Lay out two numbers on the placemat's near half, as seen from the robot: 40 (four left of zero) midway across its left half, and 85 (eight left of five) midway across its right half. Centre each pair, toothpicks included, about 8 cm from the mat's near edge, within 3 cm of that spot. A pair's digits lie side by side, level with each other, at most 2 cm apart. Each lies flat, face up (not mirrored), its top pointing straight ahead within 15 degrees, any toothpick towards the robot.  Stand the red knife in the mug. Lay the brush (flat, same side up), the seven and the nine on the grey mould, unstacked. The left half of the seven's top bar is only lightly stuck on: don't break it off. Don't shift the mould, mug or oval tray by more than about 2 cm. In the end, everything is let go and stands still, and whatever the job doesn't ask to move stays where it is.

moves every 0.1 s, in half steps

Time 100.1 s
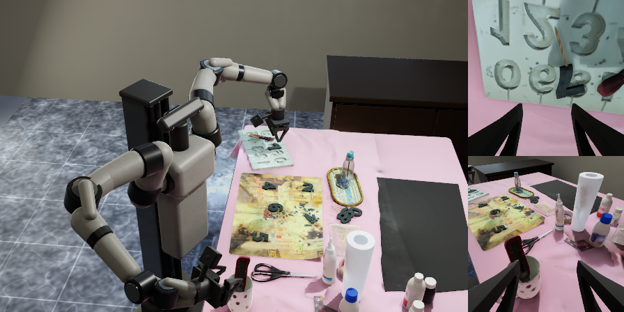C534 R501762502571527566568499427057e405719528 L546802724501600499468501595049e481718703

hold
hold
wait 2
L506500498503504500500e504500499
L525496490506512501500e520496498
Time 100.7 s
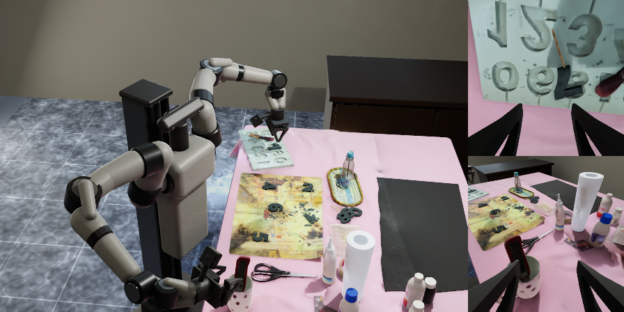C534 R501762502571527566568499427057e405719528 L546802725499600501469499595049e482717703

L553490474508522501500e542492494
L585484450510532500500e566488489
L604484429513542501500e585488481
L617488409513550501500e598488471
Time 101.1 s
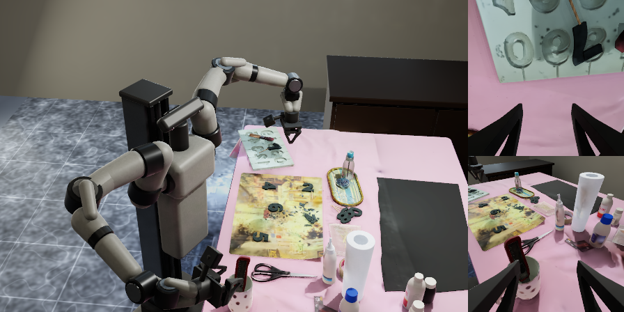C534 R502762502570527566569499427057e406719528 L562799717500599511492489599049e494716700

L623496384512556503500e608492462
L622506361512560503500e614498450
L612516338512564503500e613506438
L602516320510564503500e607510430
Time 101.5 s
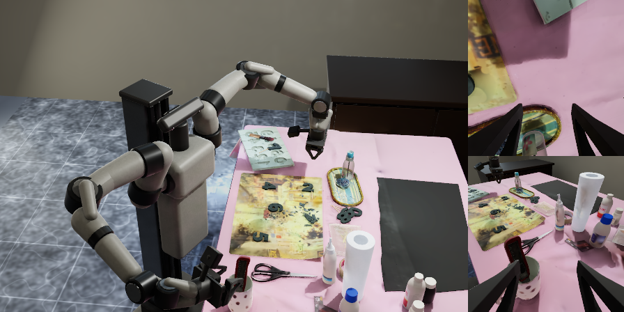C534 R502762502570527566569499427057e406719528 L584800689503598521533479592049e515715690

L597512307504562499500e600514423
L571526301503560500500e592520419
L540538306502558503500e581524417
L525532309498554504500e568524419
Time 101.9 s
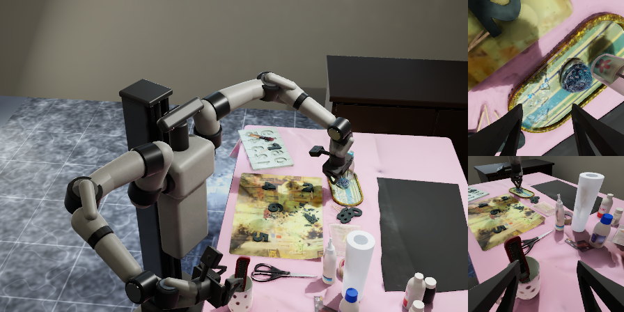C534 R502762502570527566569499427057e406719528 L598804653512597521567476571049e532719675

L511528324495546504500e555524426
L498526354497536502500e540522436
L493520391497528502500e529518452
L495512432497518502500e516512471
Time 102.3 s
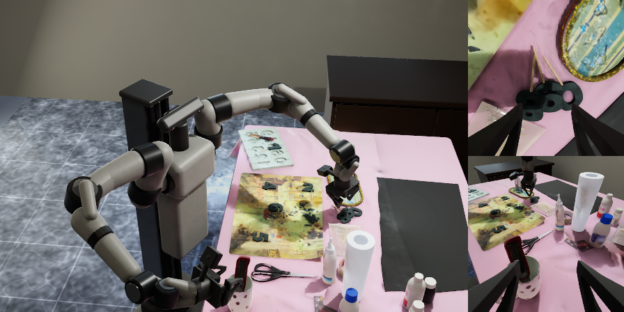C534 R501762502570527566568499427057e406719528 L598808627516597517582478553049e540722664

L496506471497506502500e506506488
L497502490
L501500494
L501500494
L501498494
L499498496
L501500494
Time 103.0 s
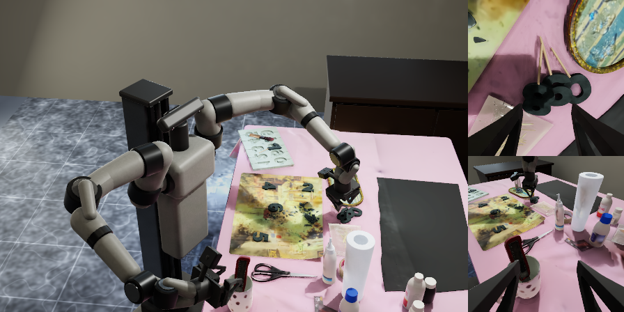C534 R501762502571527566568499427057e405719528 L598809625516597516583478551049e541723662

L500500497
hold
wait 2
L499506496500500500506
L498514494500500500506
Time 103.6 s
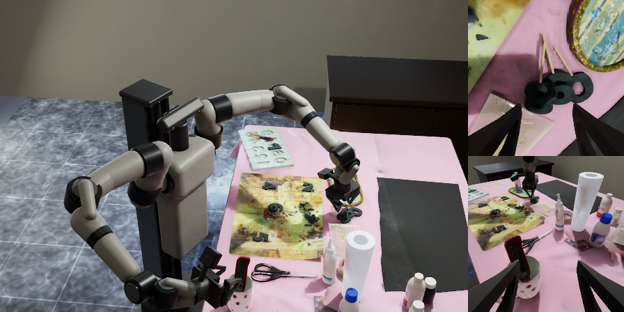C534 R501762502571527566568499427057e405719528 L598809624515598515583479551053e541723662

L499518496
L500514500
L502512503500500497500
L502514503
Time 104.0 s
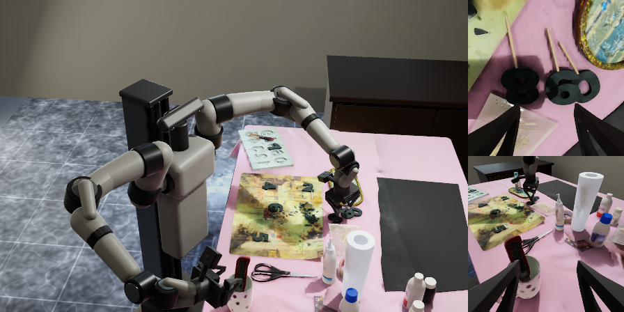C534 R501762502571527566568499427057e405719528 L598811622516598514583479551054e542724662

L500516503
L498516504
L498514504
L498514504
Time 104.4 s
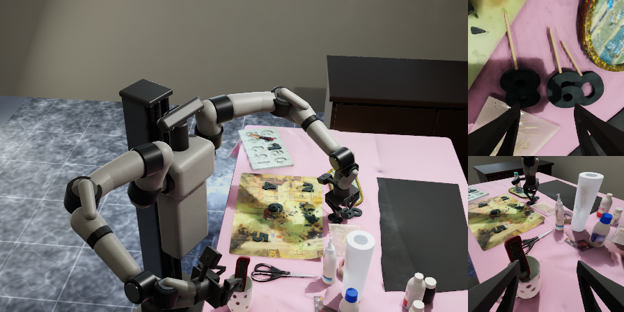C534 R501762502571527566568499427057e405719528 L598813622517598514583478552054e542725661

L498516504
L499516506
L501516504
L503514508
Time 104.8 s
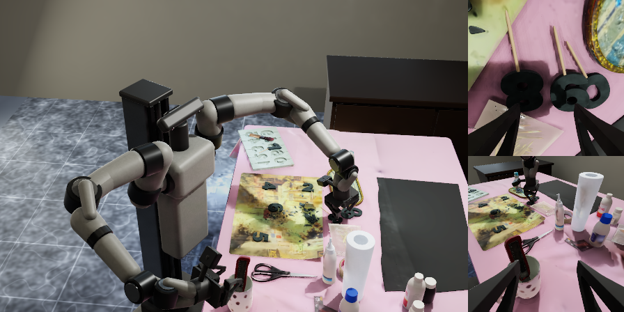C534 R501762502571527566568499427057e405719528 L597815622516598514583479551054e542726661

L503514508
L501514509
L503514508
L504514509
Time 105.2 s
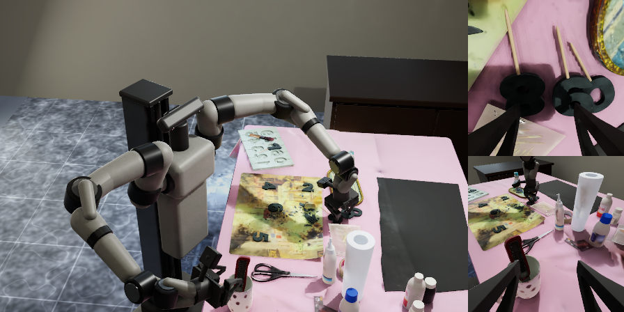C534 R501762502571527566568499427057e405719528 L598817622516598514583479552054e543726661

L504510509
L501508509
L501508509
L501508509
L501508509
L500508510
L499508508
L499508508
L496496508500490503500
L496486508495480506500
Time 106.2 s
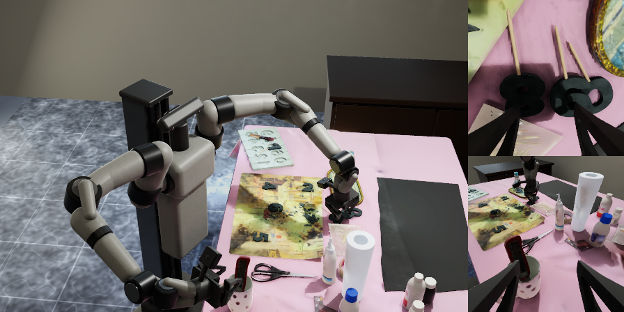C534 R501762502571527566568499427057e405719528 L598817622515598513581480555054e543726661

L488478507490470510500
L482472506490468510500
L480468507489468508500
L482462506488468507500
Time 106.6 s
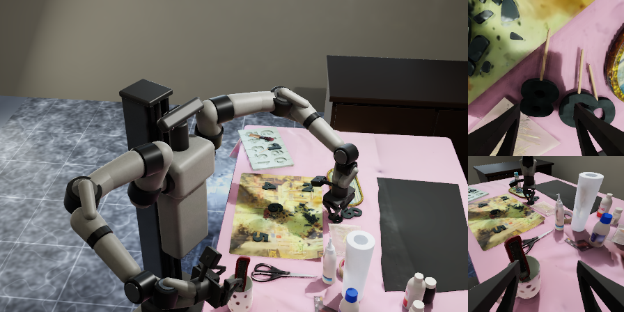C534 R501762502571527566568499427057e405719528 L592815623503600508568492573054e541724663

L481464511489468508500
L481466511489468508500
L491474504492480503500
L504482499498494497500
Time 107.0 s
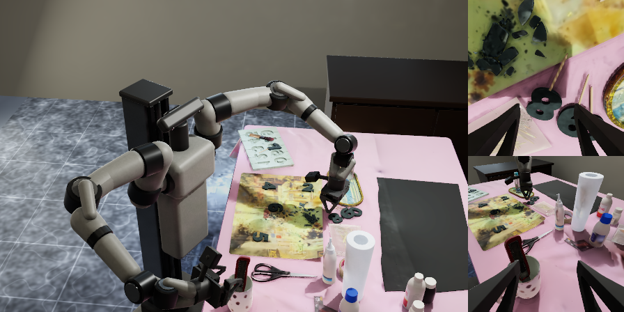C534 R501762502571527566568499427057e405719528 L588811626497600503555500584054e538721666

L508486497
L505488496
L504490495
L504490495
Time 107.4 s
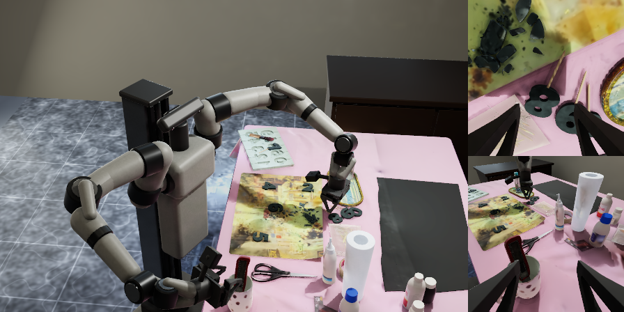C534 R501762502571527566568499427057e405719528 L589810626498600503555499584054e538721666

L503492498
L500496497
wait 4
L500508500
L500516497497500500500
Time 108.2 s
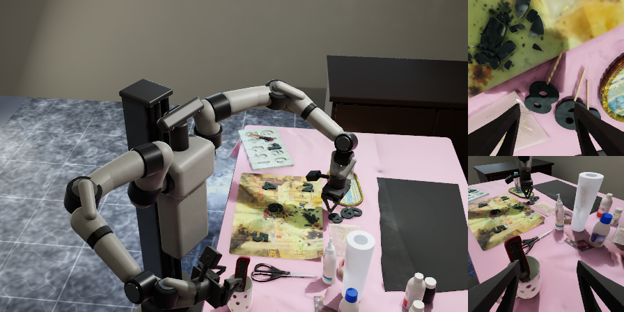C534 R501762502571527566568499427057e405719528 L590810625499600503555498584054e538721666

L499522498
L493520498
L494518499
L496518498497502502500
